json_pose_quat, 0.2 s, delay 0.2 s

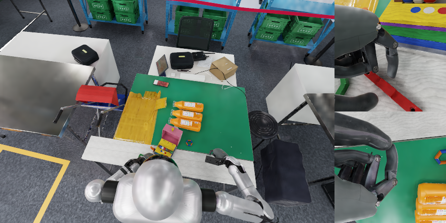R 314 -329 172, 7 47 -88, 91 32 25, 0, tips 27 114 92, 9 123 135, -4 97 79, -24 102 82, -45 98 76. L 273 76 18, -9 -32 -94, -77 62 -14, 27, tips 2 -104 118, -4 -129 141, -11 -95 78, -31 -98 78, -52 -94 71. Camera -85 -23 1341, 54 2 -84, 8 -100 3
{"right": {"position": [0.314, -0.329, 0.172], "rotation": [0.103, -0.538, -0.806, -0.224], "gripper": 0.000, "thumb": [0.027, 0.114, 0.092], "index": [0.009, 0.123, 0.135], "middle": [-0.004, 0.097, 0.079], "ring": [-0.024, 0.102, 0.082], "little": [-0.045, 0.098, 0.076]}, "left": {"position": [0.273, 0.076, 0.018], "rotation": [0.110, 0.415, -0.894, 0.130], "gripper": 0.027, "thumb": [0.002, -0.104, 0.118], "index": [-0.004, -0.129, 0.141], "middle": [-0.011, -0.095, 0.078], "ring": [-0.031, -0.098, 0.078], "little": [-0.052, -0.094, 0.071]}}

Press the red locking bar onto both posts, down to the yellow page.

{"right": {"rotation": [0.104, -0.538, -0.806, -0.224]}, "left": {"position": [0.273, 0.074, 0.004], "rotation": [0.111, 0.412, -0.895, 0.129], "gripper": 0.015, "thumb": [0.005, -0.109, 0.111], "index": [-0.004, -0.126, 0.140]}}
